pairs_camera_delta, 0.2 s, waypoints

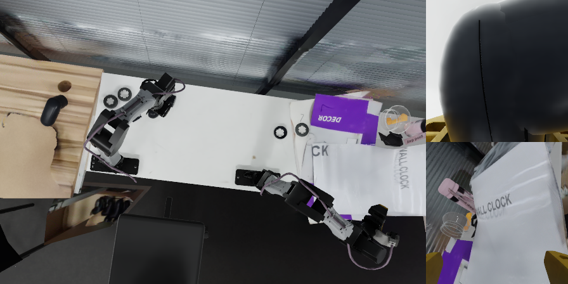R 652 288 1214, 81 -43 41, 12 80 59, 81. L -240 -152 1372, -10 10 99, 84 54 3, 50. Camera 1390, 8 -9 -99

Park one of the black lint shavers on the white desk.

R: position x=+0 y=+0 z=-1 rotation rx=+0.1 ry=+0.2 rz=-0.1 grip=-1 | L: position x=+5 y=+4 z=+3 rotation rx=-0.4 ry=+0.6 rz=-0.2 grip=-42
